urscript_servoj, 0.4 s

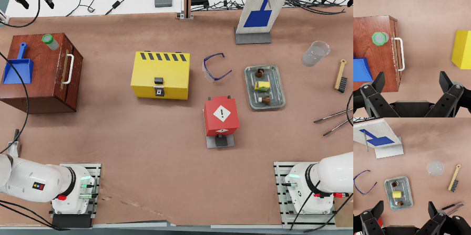R joints 1 5 -5 -93 4 98 6, 589 -546 421, 0 6 -100, -18 -98 -6, 88. L joints -15 2 13 -89 0 92 0, 577 506 476, 5 1 -100, -4 -100 -1, 88. Camera -39 5 1038, 32 4 -95, -1 -100 -5
servoj([0.0197, 0.0842, -0.0827, -1.6189, 0.0755, 1.7038, 0.0987]) # right
rq_move(0) # right
servoj([-0.2568, 0.0428, 0.2339, -1.5574, 0.0039, 1.6107, 0.0005]) # left
rq_move(0) # left

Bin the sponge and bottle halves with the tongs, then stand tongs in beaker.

servoj([-0.1039, 0.1554, -0.0363, -1.6430, 0.0532, 1.6907, -0.1849]) # right
